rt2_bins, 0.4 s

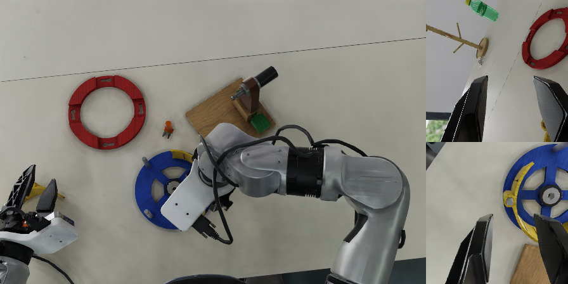R 214 1 101, -20 18 -96, 68 73 0, 33. L 252 240 141, 94 -23 -26, -34 -41 -85, 40. Camera 87 -5 919, 26 -2 -97, -6 -100 0

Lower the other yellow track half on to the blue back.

0 128 128 128 128 128 128 149 115 146 121 194 147 88 134
